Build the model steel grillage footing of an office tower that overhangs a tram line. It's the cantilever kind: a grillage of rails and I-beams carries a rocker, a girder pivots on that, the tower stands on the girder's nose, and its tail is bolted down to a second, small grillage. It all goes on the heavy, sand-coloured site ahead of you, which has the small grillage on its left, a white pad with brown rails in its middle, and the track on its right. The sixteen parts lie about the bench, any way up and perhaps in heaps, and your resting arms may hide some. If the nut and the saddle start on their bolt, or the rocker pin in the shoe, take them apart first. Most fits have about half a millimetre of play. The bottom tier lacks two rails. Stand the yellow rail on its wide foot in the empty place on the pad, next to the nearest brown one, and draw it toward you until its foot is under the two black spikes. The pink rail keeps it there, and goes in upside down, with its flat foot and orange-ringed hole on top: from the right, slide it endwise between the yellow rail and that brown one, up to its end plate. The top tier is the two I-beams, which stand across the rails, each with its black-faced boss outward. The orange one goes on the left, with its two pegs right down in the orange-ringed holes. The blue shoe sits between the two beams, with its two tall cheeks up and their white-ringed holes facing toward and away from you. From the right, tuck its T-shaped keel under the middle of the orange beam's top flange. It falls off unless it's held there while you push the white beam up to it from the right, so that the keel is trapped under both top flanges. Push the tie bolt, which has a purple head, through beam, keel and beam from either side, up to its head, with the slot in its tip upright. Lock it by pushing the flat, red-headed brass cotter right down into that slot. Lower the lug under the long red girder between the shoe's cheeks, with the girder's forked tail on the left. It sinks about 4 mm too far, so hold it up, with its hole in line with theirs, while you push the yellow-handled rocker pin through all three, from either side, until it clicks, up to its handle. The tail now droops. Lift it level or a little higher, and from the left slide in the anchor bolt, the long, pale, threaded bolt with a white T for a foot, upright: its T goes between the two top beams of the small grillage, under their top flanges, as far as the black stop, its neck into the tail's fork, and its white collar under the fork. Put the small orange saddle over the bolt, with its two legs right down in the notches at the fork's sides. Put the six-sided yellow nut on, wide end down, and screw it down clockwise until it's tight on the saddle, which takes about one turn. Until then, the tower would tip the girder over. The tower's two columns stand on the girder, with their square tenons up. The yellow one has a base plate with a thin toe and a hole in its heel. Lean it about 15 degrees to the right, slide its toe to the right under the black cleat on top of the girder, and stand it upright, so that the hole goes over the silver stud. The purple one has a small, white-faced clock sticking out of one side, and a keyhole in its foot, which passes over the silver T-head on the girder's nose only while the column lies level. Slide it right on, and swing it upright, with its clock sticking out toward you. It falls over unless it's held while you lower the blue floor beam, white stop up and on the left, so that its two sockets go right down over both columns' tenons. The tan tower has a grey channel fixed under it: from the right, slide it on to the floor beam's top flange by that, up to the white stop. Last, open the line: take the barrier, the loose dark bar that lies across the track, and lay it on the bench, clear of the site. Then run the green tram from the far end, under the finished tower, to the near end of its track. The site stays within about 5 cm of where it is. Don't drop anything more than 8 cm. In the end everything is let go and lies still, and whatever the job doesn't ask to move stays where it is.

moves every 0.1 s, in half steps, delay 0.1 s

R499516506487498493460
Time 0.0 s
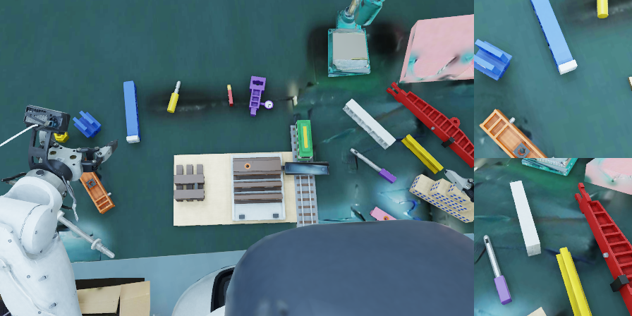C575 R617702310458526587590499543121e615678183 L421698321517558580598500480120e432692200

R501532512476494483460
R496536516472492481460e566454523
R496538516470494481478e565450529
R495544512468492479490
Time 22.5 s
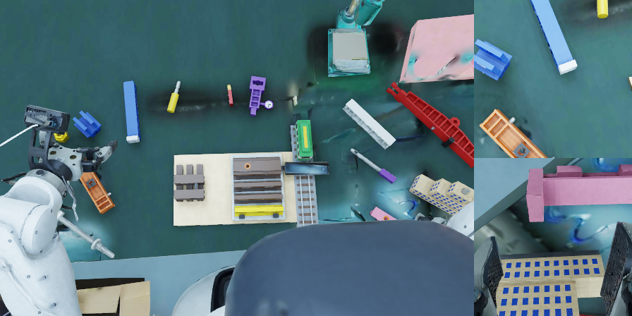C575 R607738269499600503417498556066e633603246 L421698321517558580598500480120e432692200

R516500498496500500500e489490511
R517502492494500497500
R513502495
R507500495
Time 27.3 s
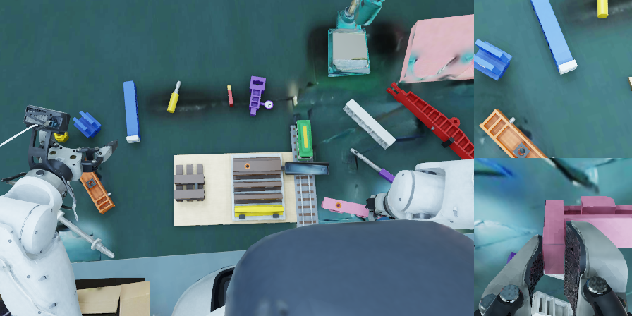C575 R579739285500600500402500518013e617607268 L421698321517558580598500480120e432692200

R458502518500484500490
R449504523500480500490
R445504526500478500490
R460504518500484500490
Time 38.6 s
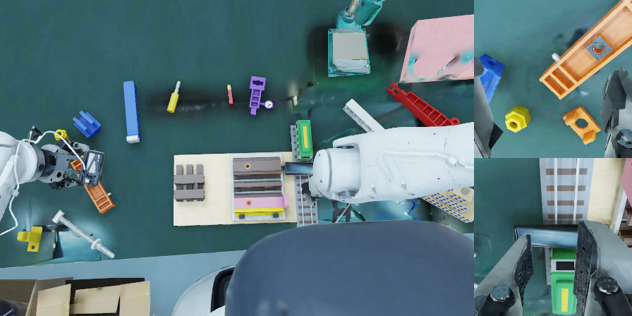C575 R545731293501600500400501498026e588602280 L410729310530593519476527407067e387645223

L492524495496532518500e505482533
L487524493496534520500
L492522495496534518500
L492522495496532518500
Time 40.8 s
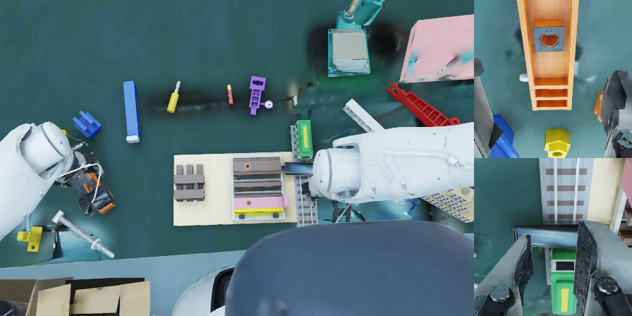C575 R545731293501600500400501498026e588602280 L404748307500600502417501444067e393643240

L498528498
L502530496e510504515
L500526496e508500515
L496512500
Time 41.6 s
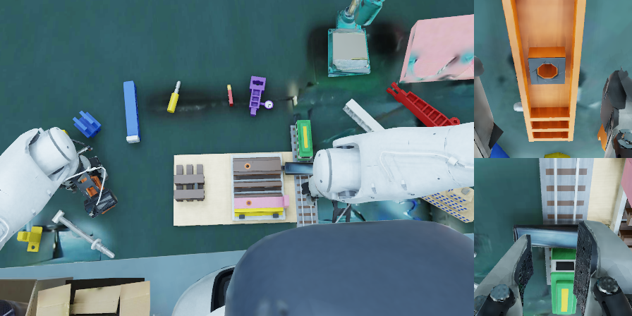C575 R545731293501600500400501498026e588602280 L404755307500600502417501444067e395645243

L500512498
L500512498
L500510498
L500506496
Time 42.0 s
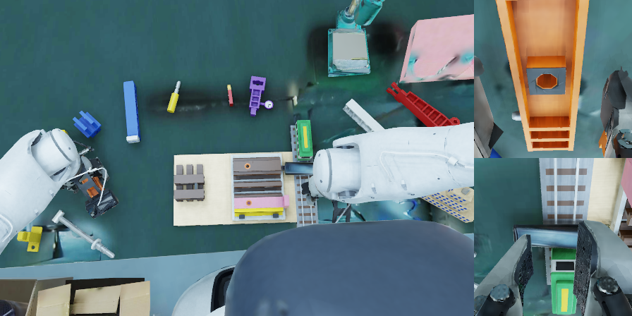C575 R545731293501600500400501498026e588602280 L404757307500600502417501444067e396646243

L500502498500498500460
L502502498500498500460
L502502498498500500460
L502502498498500500462
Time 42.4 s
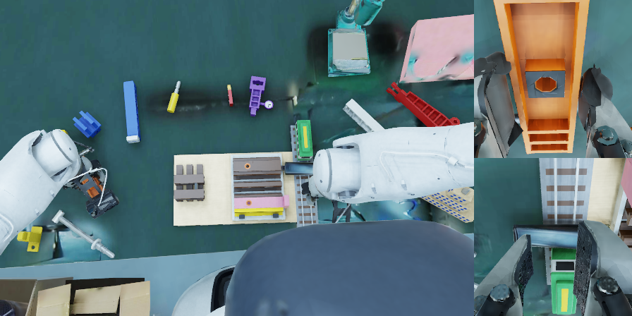C575 R545731293501600500400501498026e588602280 L404757307500600502418501443039e396647243

L502502498500500500462
L500502498500500500462
L500502496
L500502496
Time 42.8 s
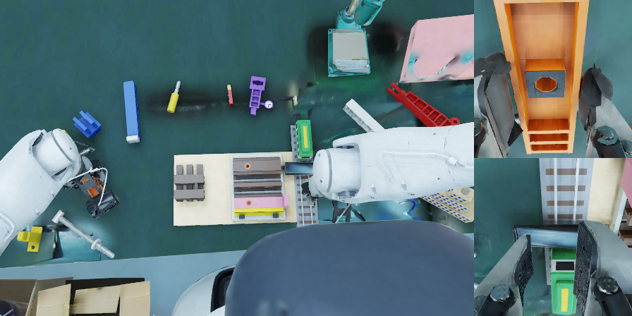C575 R545731293501600500400501498026e589602280 L404757307500600502417501444039e396646243

L500502496
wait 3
R487476513501498510534 L500488498
R471452523504498519534 L500476498
R464440534508500523522 L500466504
R478462520505500515505 L501476506
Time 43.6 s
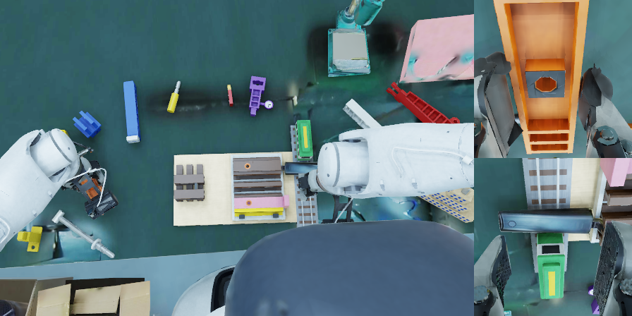C575 R541725296492600502400492496057e592599277 L404755306500600501418500443039e395645242

R471450527506498519500 L512458505498496498490
R452424535509496531500 L522436502496490496490
R455420544511498529500e555488472 L531444509495484493490
R464434534507500525500e546498479 L537466508493480493490
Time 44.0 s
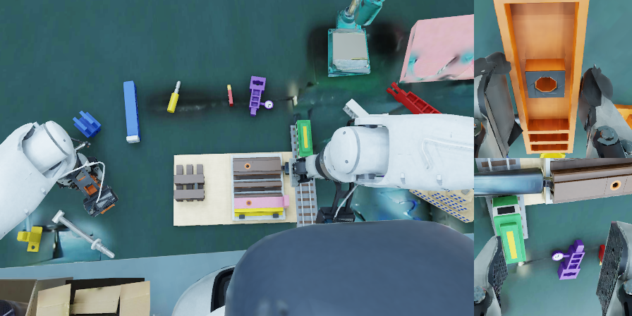C575 R533713302474596506403475494060e599595273 L407746305502600498421500439039e393641241

R465440530505500525500 L540478506493480493490
R480462522505500515500 L525486507496490496490
R479462524505500513500 L527486507494488495490
R469450527506498519500 L536484504491480493490e510492519
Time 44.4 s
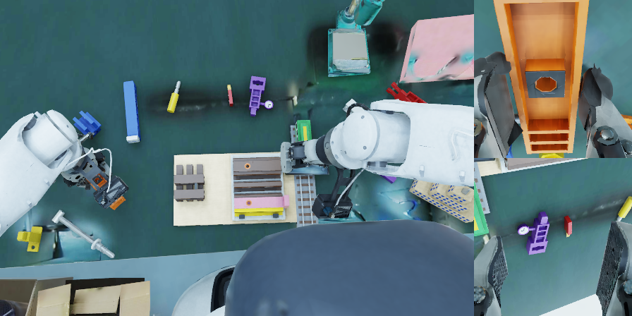C575 R526702306460591508409460492060e606594269 L414742304507599491430498428039e394641243

R464440536510498523500 L541482508491480491490e512492521
R480464522505500515500e521510494 L517488508496490498490
R469488523503500512500e505522511 L532486505494484495490
R449500529504500517500 L552480503487472491490
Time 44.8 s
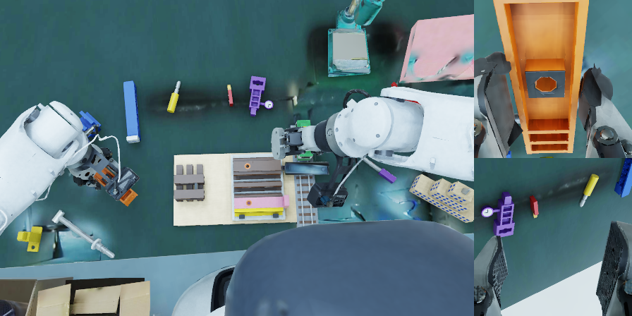C575 R520694311449585511414450489060e609595268 L421740304513598487439498421039e396639247

R466502521503500510500 L550474505485472492490
R491504505 L542474506486470495490
L546476505486470495490
L548478505485470494490
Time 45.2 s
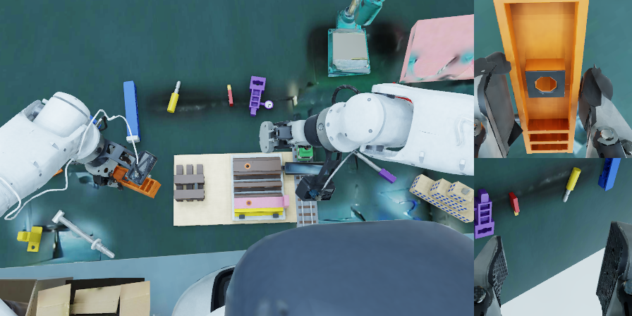C575 R515694314444582512417445488060e607598271 L436735304528594480462491408039e402628256

L548478505485470494490
L548478503486472495490
L550478501487472493490
L554478500485470490490
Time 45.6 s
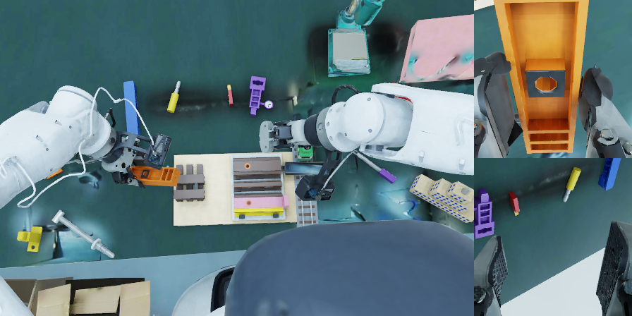C575 R515694314444582512417445488060e607598271 L448731304540589477484482403039e407622262

L554478502485470490490
L556478500485470492490
L556478500485470492490e524474517
L556478500485472490490e525474515
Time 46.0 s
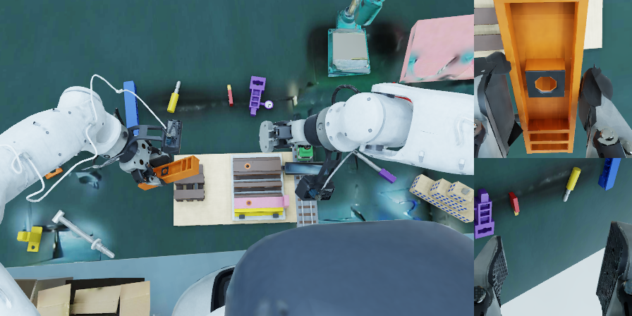C575 R515694314444582512417445488060e607598271 L461726303553582477506470405039e411619264

L552480499487472493490
L556480500487470491490
L559478498485470490490
L557478498485470490490
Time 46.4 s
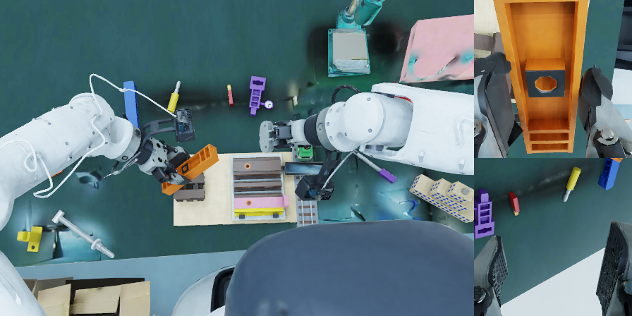C575 R515694314444582512417445488060e607598271 L473722304564575482525458413039e414615266

L557478496485472490490
L559480496485470490490e490500495
L561478498485470490490e485504490
L563474497483470486490
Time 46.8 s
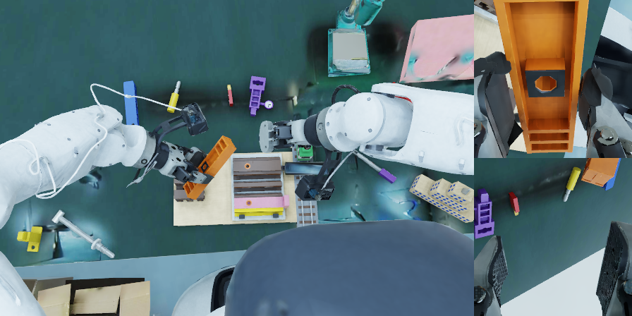C575 R515694314444582512417445488060e607598271 L484718303572569489539447424039e414614266

L563476497485470486490
L561480496485470488490
L557478496485472490490
L549480497489476491490
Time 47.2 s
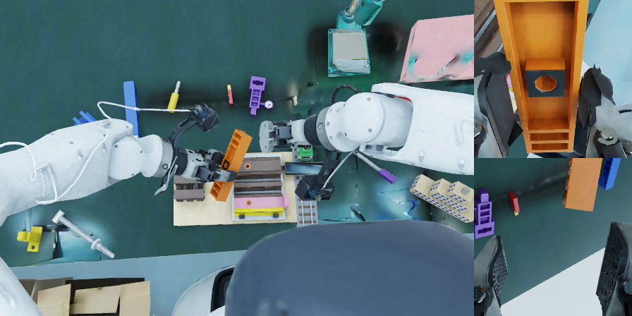C575 R515694314444582512417445488060e607598271 L496714303579562499550435442039e413614265

L540482498493482491490e488510495
L522488500496490496490e488510495
L520490500496492496490
L522490502494490495490
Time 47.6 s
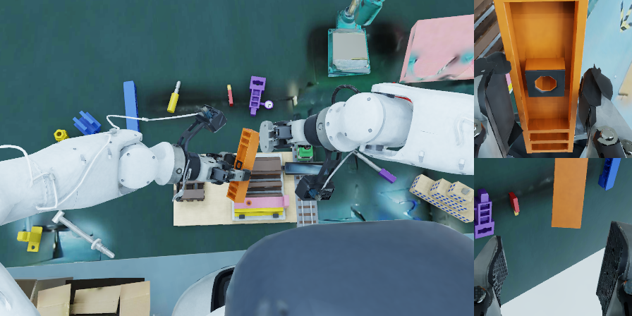C575 R515694314444582512417445488060e607598271 L503712303581558505553430452039e412615265

L520492500494490495490
L518492500496494498490
L516492500498494498490
L516492502498494498490
